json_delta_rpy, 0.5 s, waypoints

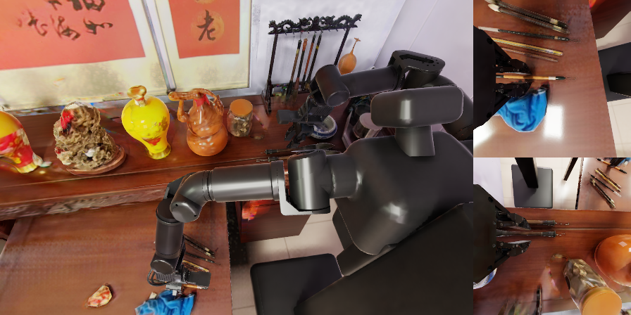R 389 116 312, 17 21 -96, 98 0 18, 31. L -65 624 16, 1 4 -100, -97 23 0, 21. Camera -285 424 1173, 58 -7 -81, -12 -99 0

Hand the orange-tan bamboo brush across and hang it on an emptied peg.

{"right": {"position": {"x": 0.0, "y": 0.3, "z": 0.1}, "rotation": {"roll": 0.1, "pitch": 0.1, "yaw": 0.0}, "grip": 0.31}, "left": {"position": {"x": 1.0, "y": -1.2, "z": -1.6}, "rotation": {"roll": 0.0, "pitch": 0.3, "yaw": -0.3}, "grip": 0.00}}
